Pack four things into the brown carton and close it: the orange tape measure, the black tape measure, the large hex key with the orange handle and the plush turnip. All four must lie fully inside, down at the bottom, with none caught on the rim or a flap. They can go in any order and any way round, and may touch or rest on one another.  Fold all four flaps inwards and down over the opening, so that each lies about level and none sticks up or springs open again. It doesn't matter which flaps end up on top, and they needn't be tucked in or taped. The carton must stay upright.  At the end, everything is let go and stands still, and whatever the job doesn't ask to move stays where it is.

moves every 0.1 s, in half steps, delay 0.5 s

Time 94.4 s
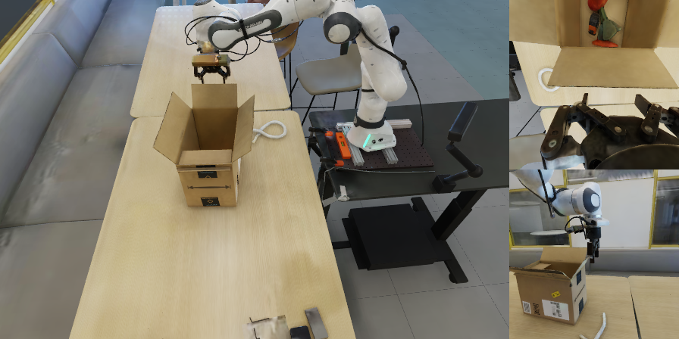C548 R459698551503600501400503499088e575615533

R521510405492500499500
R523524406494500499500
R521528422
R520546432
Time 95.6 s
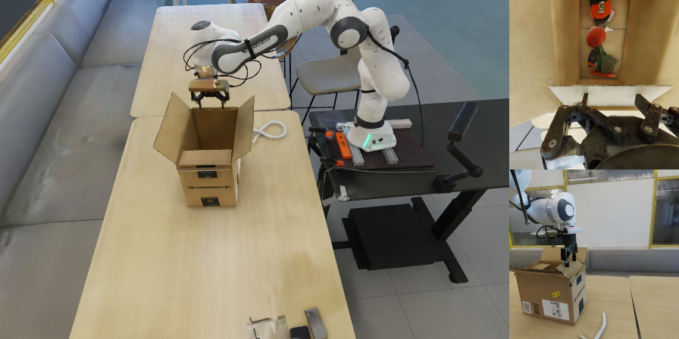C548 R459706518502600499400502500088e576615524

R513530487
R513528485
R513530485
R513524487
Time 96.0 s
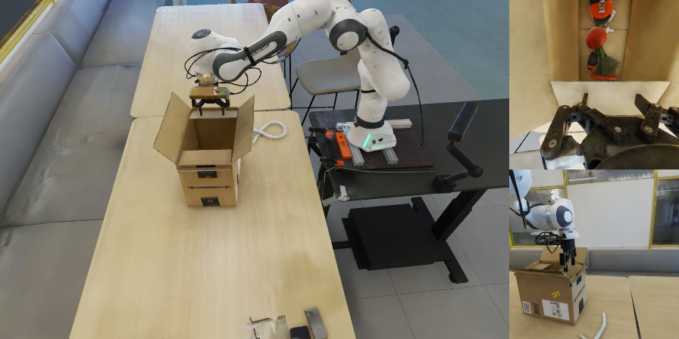C548 R459711517502600500400502500088e575616523

R513518487
R513512489
R513510489
R513508491
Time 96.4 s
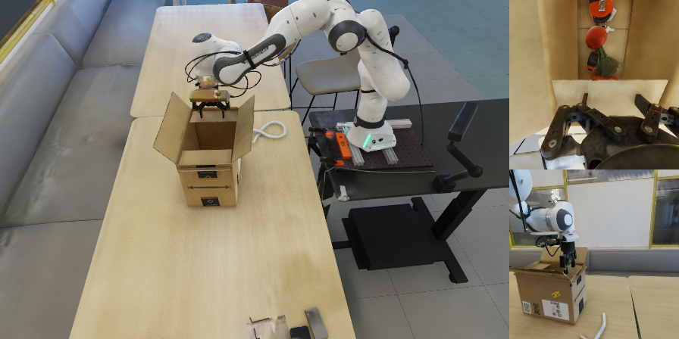C548 R459714516502600499400502500088e574617522

R513504493
R513504493
R512504495
R510504497
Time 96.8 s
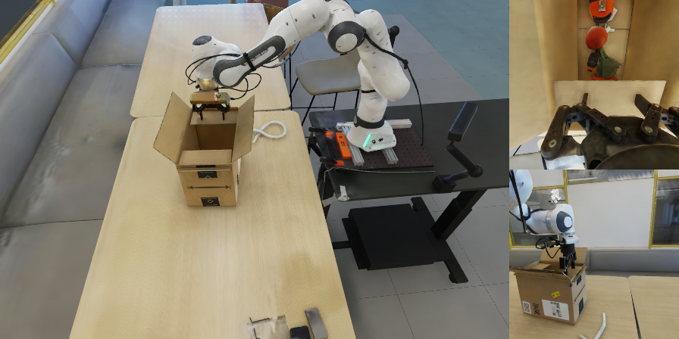C548 R459716516502600499400502500088e574617522

R506504501
R504504502
R502504502
R502504504
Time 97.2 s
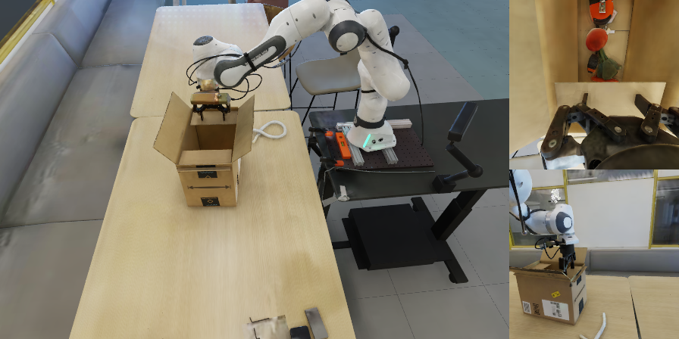C548 R460716515501600498400501500088e574617522

R502504504
R502504504
R502504504
R502504504
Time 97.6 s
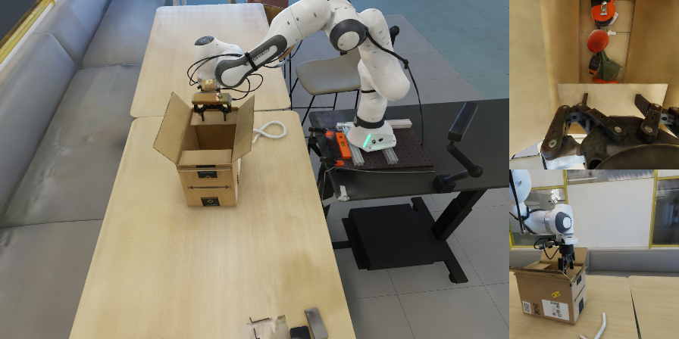C548 R461716514501600497400501500088e575616522

R502504504
R502504504
R502504504
R472470503503498506500
R444434501503498512500
R414402500504496520500
R387376502506496527500
R373370504505496531500
R367374508507496531500
R373400510508496527500
R380424511506496523500
R387458510506496519500
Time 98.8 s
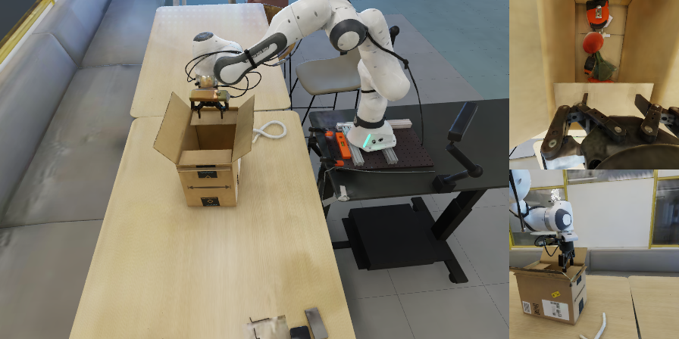C548 R456710513496600497400496499088e575616522

R391484506505496514500
R400514501501494510500
R408536496499494506500
R430550494500494502500
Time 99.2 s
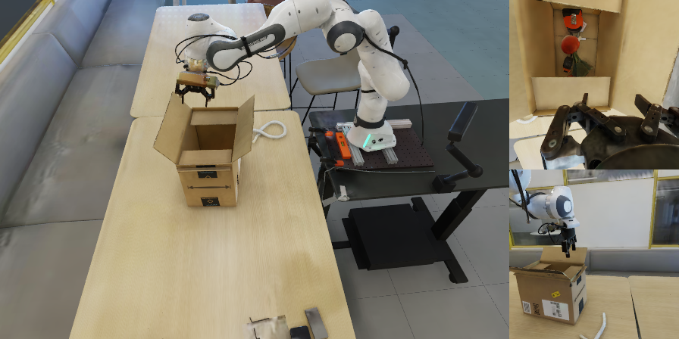C548 R441694513482598496402482497088e573619523

R451554491500494498500
R485534487501494494500
R512512483499494490500
R542480478499494490500
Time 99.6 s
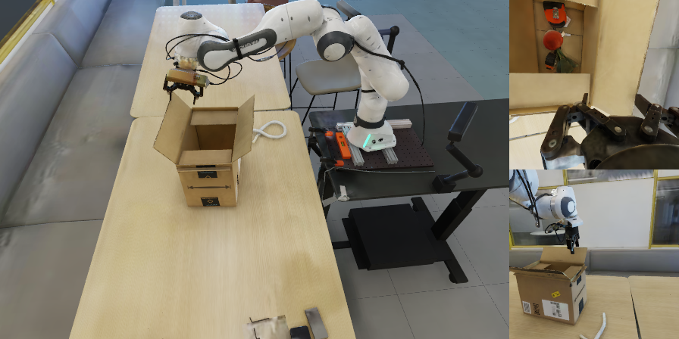C548 R429694514476597497403476495088e566626523

R564456476499496490500
R579452475499496490500
R599456469501498488500
R611464468501498488500
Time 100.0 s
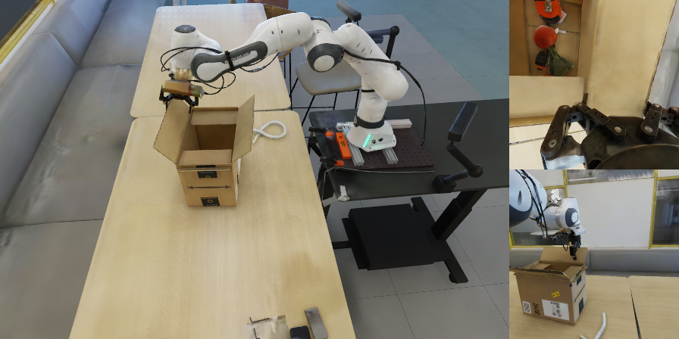C548 R425705514478597496403477493088e560635523

R607472474503500490500
R607486476505502490500
R603496477507504493500
R590500480507506493500
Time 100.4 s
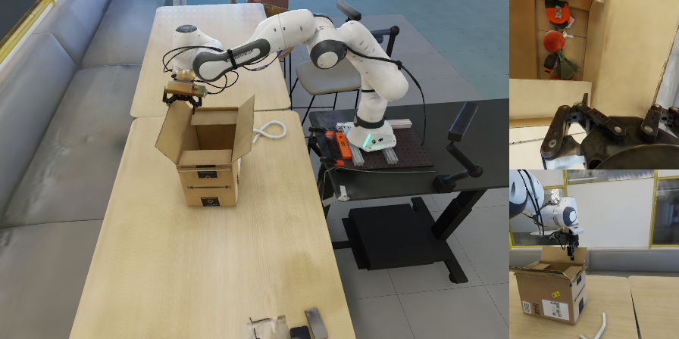C548 R430704511481598494402480491088e563631523

R582514479509506493500
R572526479509508493500
R560530481509508493500
R543544486509508493500
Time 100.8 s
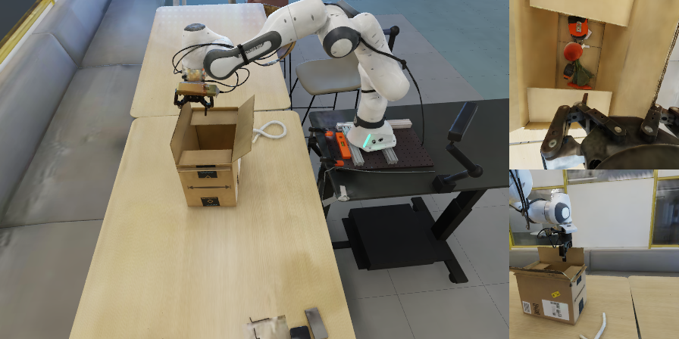C548 R444702505487599492401487489088e571621521

R529554491509508493500
R514542497508508497500
R498520502506506499500
R488500503506506503500
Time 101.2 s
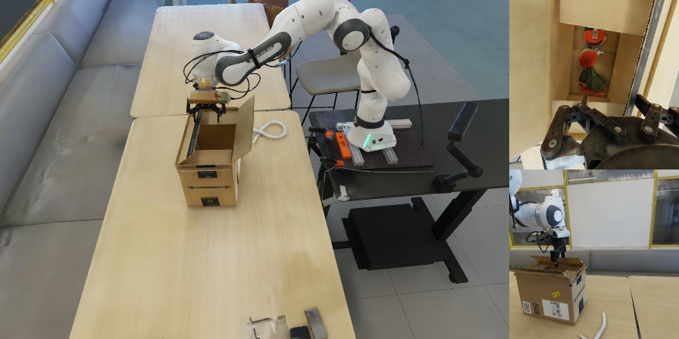C548 R456708500494600493401493490088e576616520

R512454501504504500500
R540414498504504498500
R573378495504504496500
R599350495504506496500
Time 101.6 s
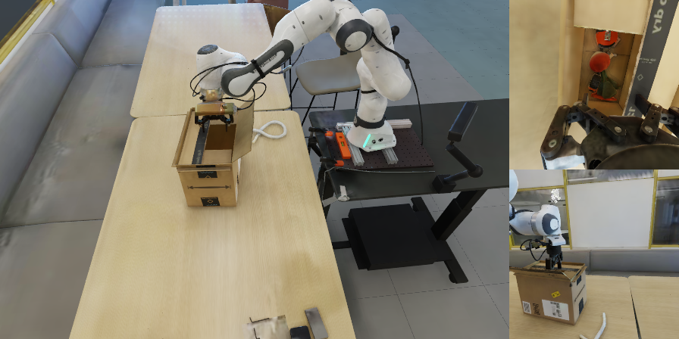C548 R463717497499600495400499492088e577615518

R582376502504506496500
R596386505504506498500
R608398508506506499500
R610424508510508501500
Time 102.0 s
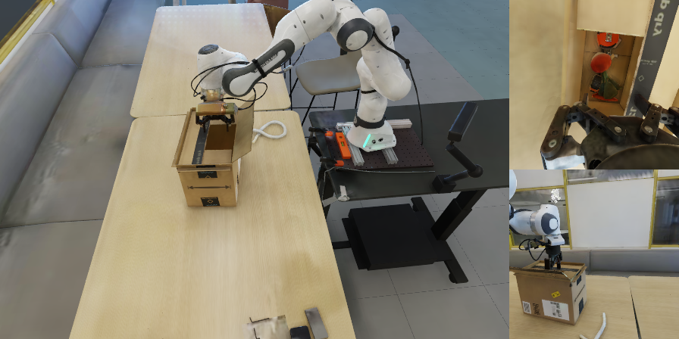C548 R465715496500600494400500492088e579614519

R606442506510508503500
R592478506509508507500
R576506507509508511500
R544536506511508515500
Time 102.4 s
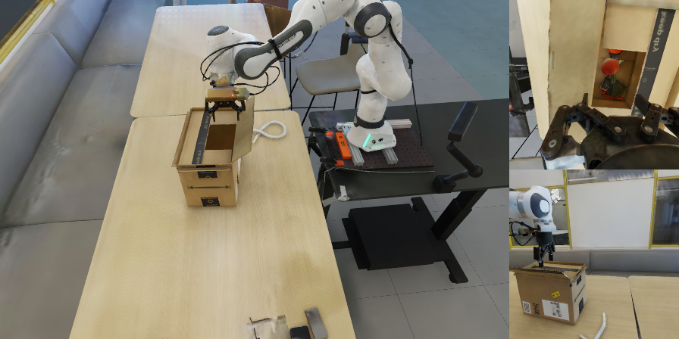C548 R478698493502600493400502492088e591605522

R520556504510508519500
R490548501508508519500
R468532501507508517500
R436494502505508514500
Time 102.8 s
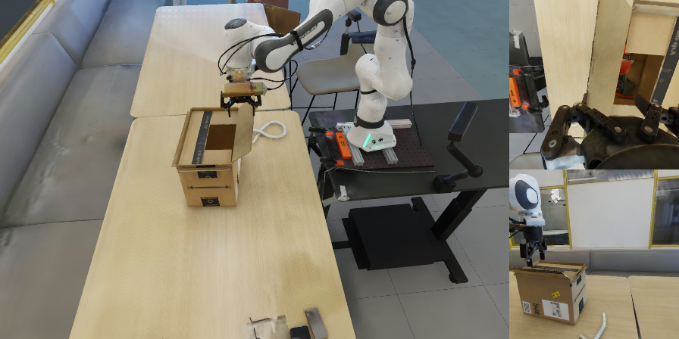C548 R493693493503600496400502493088e603599526

R407466502505508512500
R389450502505508511500
R373450502505508509500
R367458502503508506500
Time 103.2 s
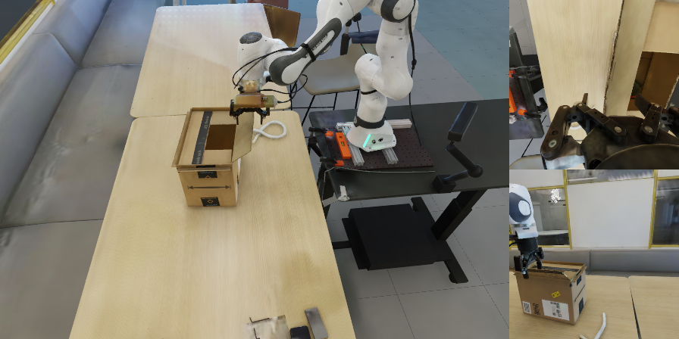C548 R498704492497600499400497495088e607597528

R367468500504508504500
R370486496502506502500
R372500494502506502500
R382520491502506504500
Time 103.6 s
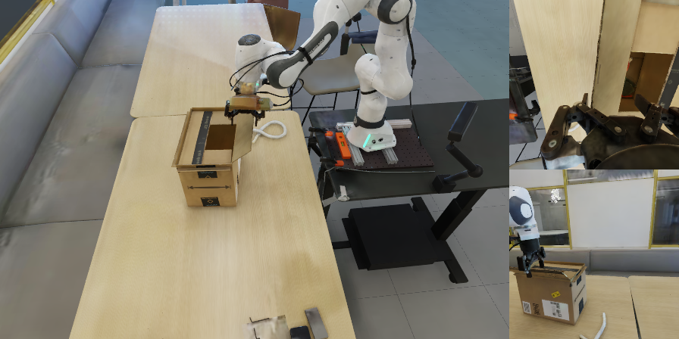C548 R491703491492600499400492496088e604599526

R396530492504504504500
R414528492504504504500
R428524493501502506500
R440518495501502506500
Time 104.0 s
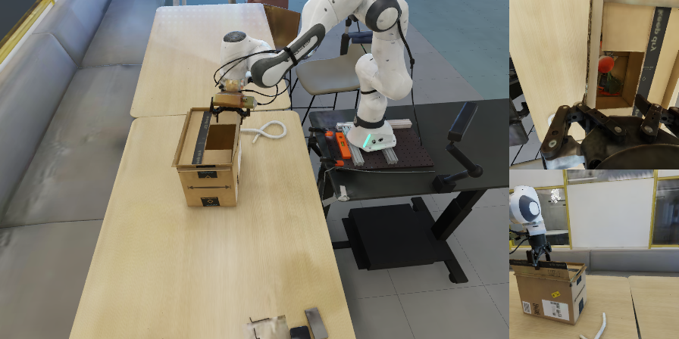C548 R477701491489599499401489499088e595603522

R450512495501502506500
R454506498501502506500
R458502498499502508500
R460498498499504508500
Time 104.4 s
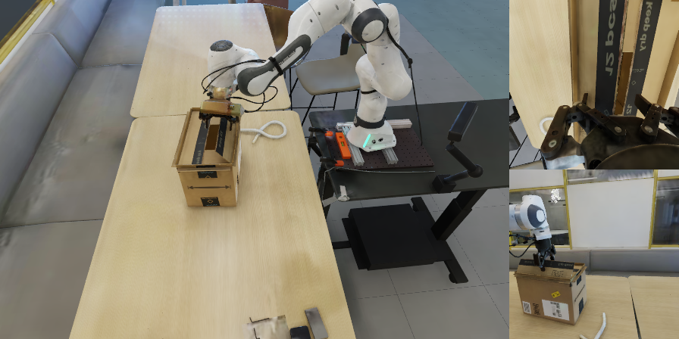C548 R467708490490599500401490501088e586609518

R462498499499504506500
R464500499501504506500
R466500499501502506500
R466500499501502506500
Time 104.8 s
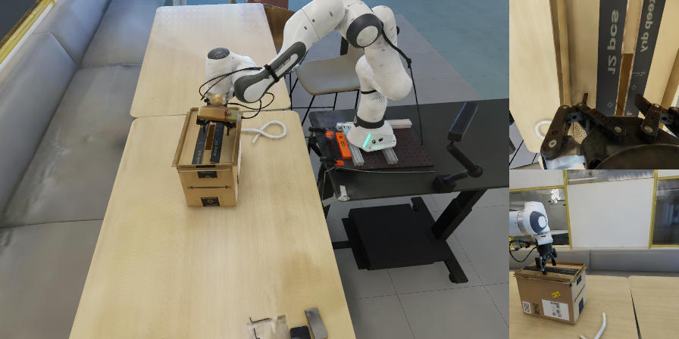C548 R465713490489599501401489501088e583611517

R466500499501502506500
R466500501501502506500
R466500501501502506500
R470500501
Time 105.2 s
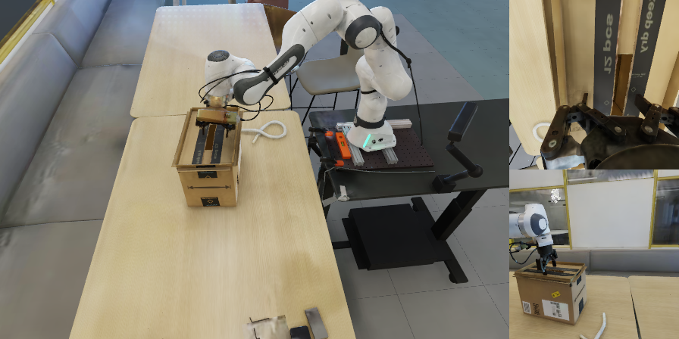C548 R464715489488599501401488501088e582612516

R476500502
R482502502
R486502501
R492502501
hold
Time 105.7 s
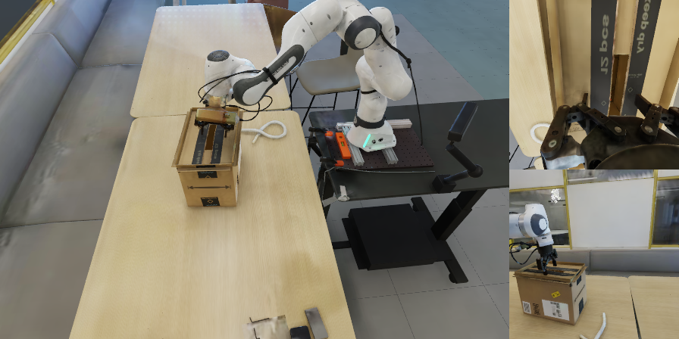C548 R462714489487599500401487501088e581613516

hold
R504504500
R504504500
R504504500
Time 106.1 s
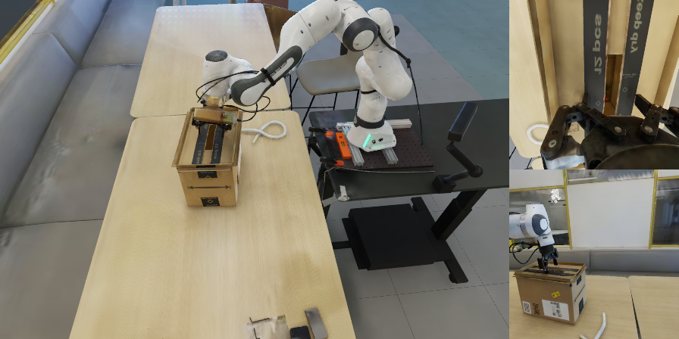C548 R460714489485599501401485501088e580614515

R504504500
R504504500
R504504500
R504504500
R504504500
R524458502
R544414502
R564368504
R564374504
R579352509
R571392513
R563428514
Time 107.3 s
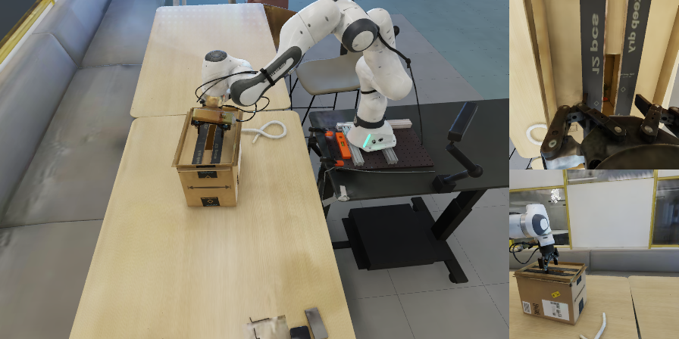C548 R459714489485599501401485502088e581613515

R551458515
R543476514
R537480511
R535476511
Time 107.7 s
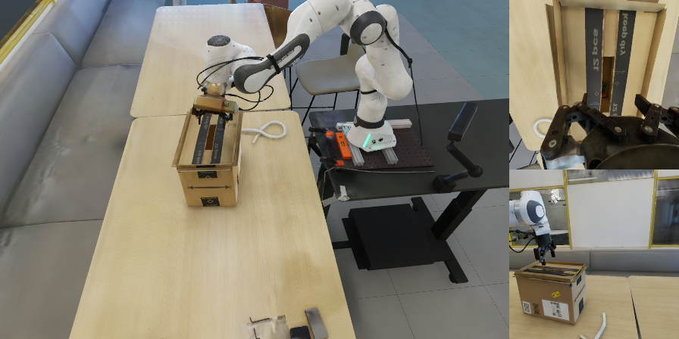C548 R462699488484599500401484502088e586609517

R532474507
R526474506
R516482503
R508492503
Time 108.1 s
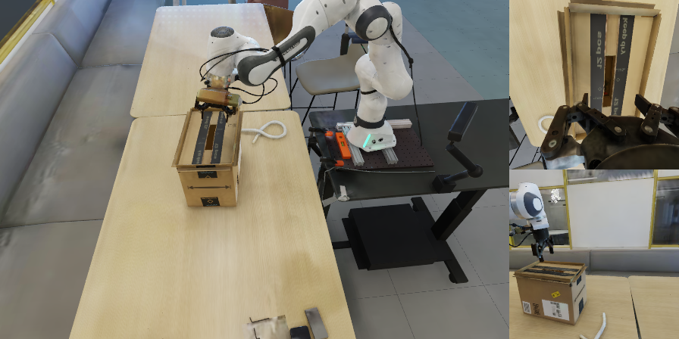C548 R465695489484599500401484502088e590606519

hold
R494506499
R492506497
R490504497
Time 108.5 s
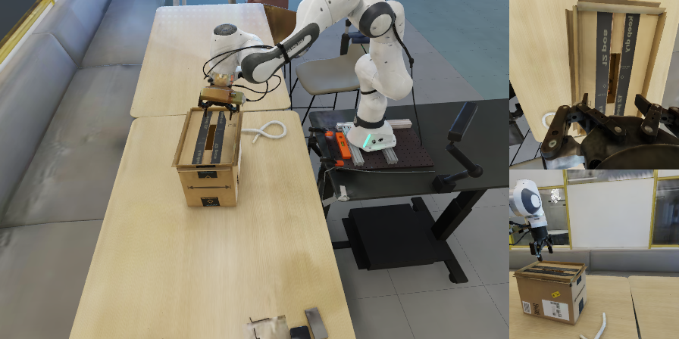C548 R469692490485599501401485502088e592605520

R490504497
R490504497
R490502497
R490502497
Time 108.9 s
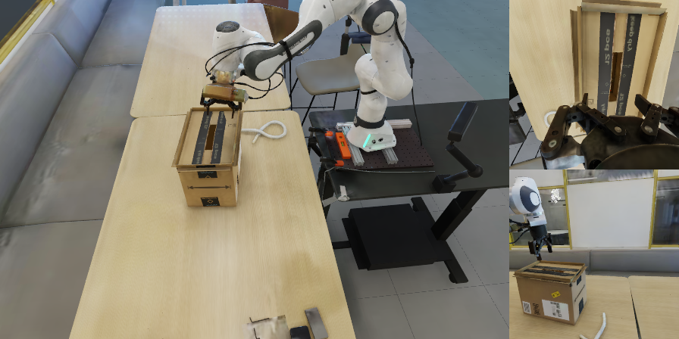C548 R471691490486599501401486502088e594603521

R490498497
R490498497
R492498497
R494498499
hold
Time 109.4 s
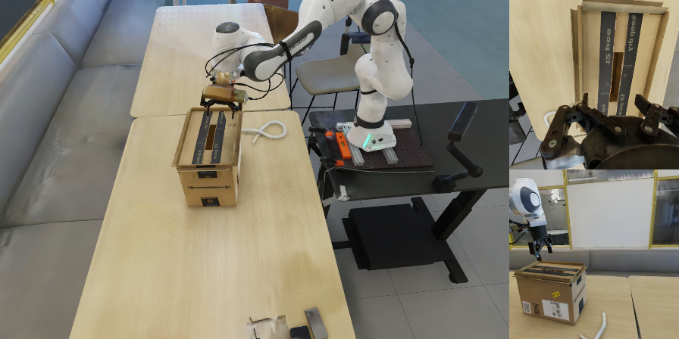C548 R471692490486599501401486502088e594604521

hold
hold
hold
hold
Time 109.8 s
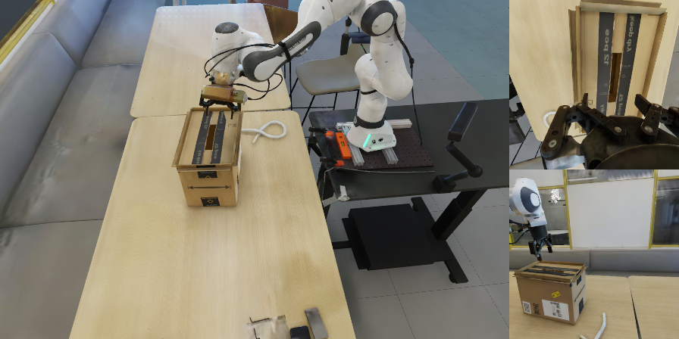C548 R470692490486599501401486502088e593604520

hold
hold
hold
hold
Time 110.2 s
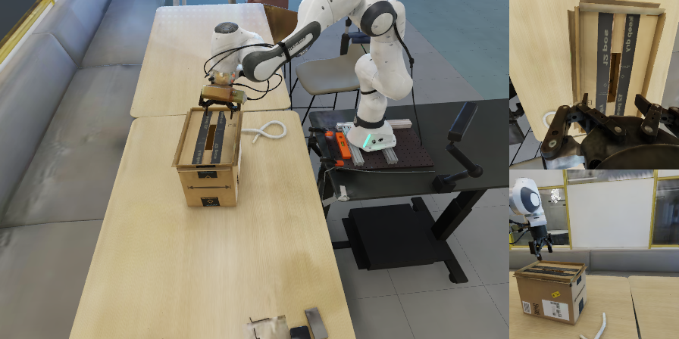C548 R469692490485599501401485502088e593604520

hold
hold
hold
hold
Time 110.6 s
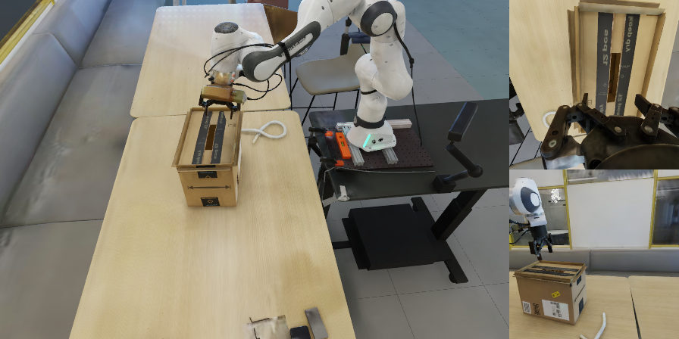C548 R469692490485599501401485502088e593604520

hold
hold
hold
hold
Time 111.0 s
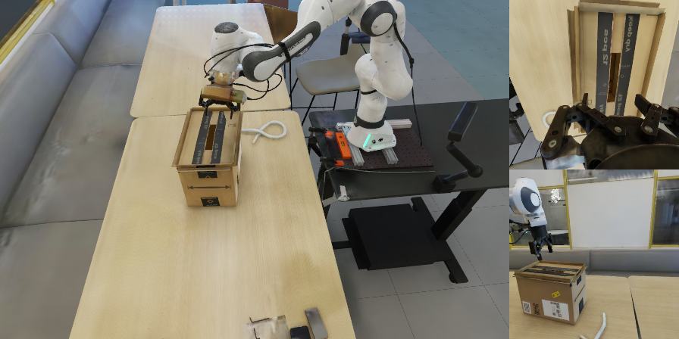C548 R469692490485599501401485502088e593604520

done
